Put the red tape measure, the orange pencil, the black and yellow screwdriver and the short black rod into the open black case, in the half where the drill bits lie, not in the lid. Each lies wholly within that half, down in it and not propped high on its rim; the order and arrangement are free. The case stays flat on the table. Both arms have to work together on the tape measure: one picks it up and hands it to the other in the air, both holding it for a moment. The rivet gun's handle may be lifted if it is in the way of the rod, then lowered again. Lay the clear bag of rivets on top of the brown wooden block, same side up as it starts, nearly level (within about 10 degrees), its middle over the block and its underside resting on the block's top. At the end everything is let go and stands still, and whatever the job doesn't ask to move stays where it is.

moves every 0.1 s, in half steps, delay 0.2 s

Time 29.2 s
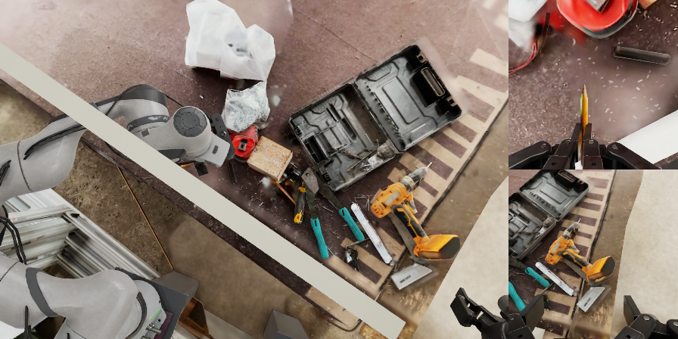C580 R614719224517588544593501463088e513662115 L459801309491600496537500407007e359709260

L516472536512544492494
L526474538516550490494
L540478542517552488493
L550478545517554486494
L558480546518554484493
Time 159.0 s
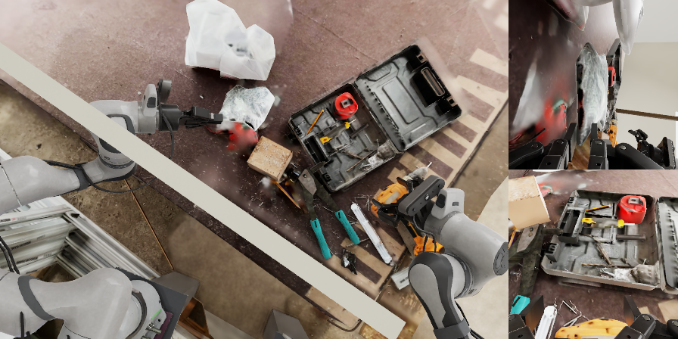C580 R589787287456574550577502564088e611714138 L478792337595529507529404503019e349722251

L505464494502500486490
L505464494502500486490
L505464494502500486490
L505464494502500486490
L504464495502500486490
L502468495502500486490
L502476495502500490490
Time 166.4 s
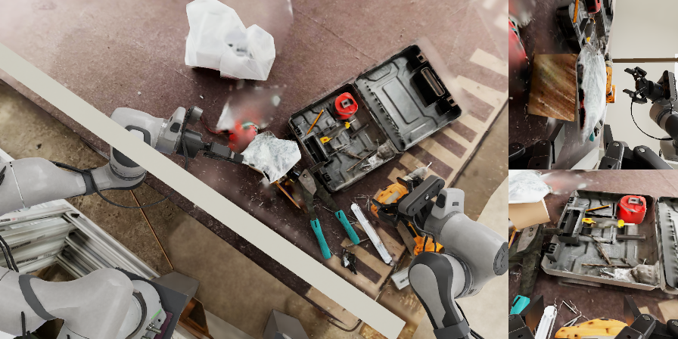C580 R589787287456574550577502564088e611714138 L492788307593527475525404491051e351718253

L498504499
L498504499
L498504499
L498504499
L498504499
L498504499
L498504499
L477500503
L455494506
L430488510
L414482509
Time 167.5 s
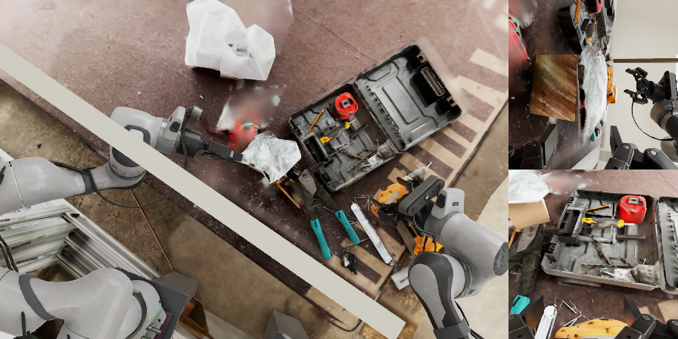C580 R589787287456574550577502564088e611714138 L491789307593528476526404491061e350717252

L413478507
L437478502
L442454502
L442430502
L456436500
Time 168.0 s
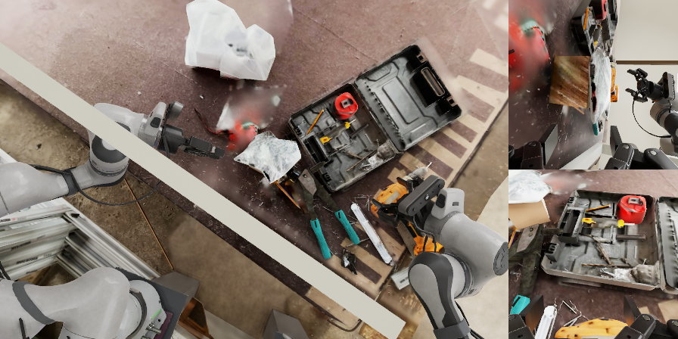C580 R589787287456574550577502564088e611714138 L478787310593529477528404492061e347713245

L468454498
L483476494
L495486491
L501486489
L502486490
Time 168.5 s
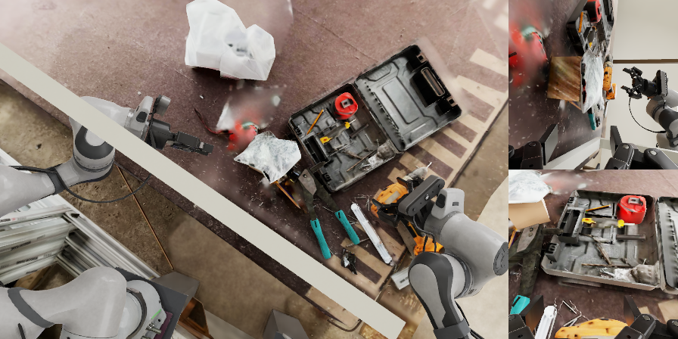C580 R589787287456574550577502564088e611714138 L472781311592530476528405490061e345709240

L501486494
L500488496
L500488496
L500488496
L500488496
L500488496
L500488496
L501490498
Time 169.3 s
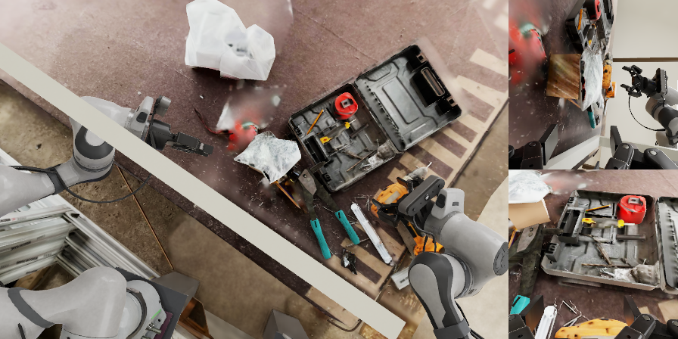C580 R589787287456574550577502564088e611714138 L472780310592530475528404490061e345709240

L500492500
L500492500
L500494500
L500494500
L500494500
L500494500
L500494500
L498496499
L499496497
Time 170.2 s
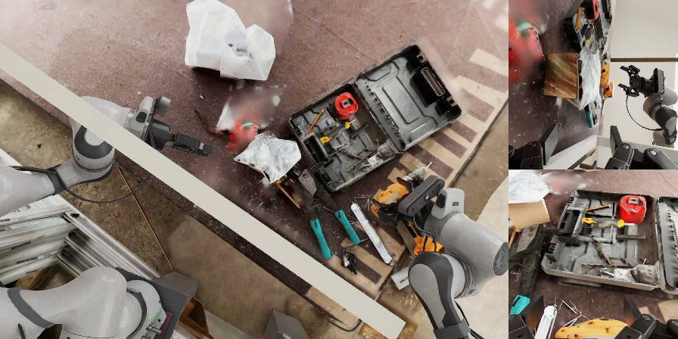C580 R589787287456574550577502564088e611714138 L472779310593528475527404491061e345709240

L501498498
hold
hold
hold
hold
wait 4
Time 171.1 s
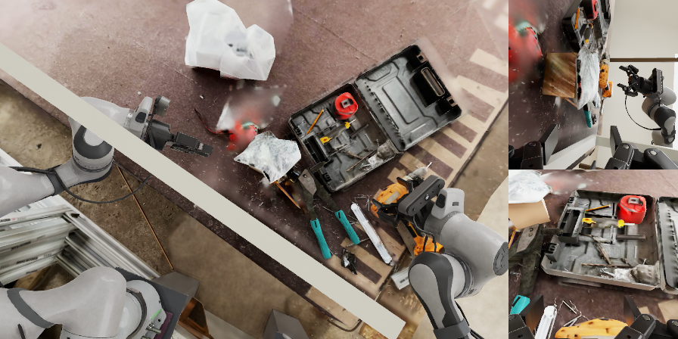C580 R589787287456574550577502564088e611714138 L472779310593528475527404491061e345709240

hold
hold
hold
hold
hold
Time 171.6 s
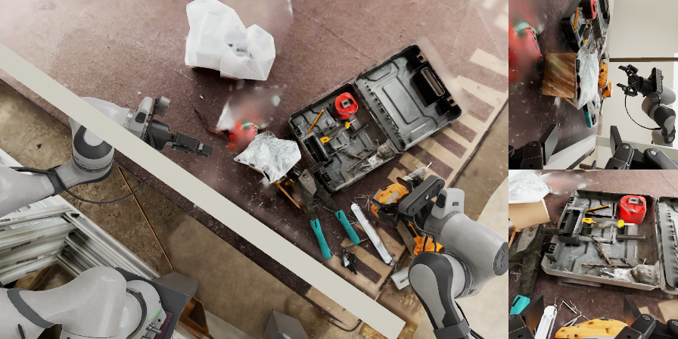C580 R589787287456574550577502564088e611714138 L472779310593528475526404491061e345709240

done
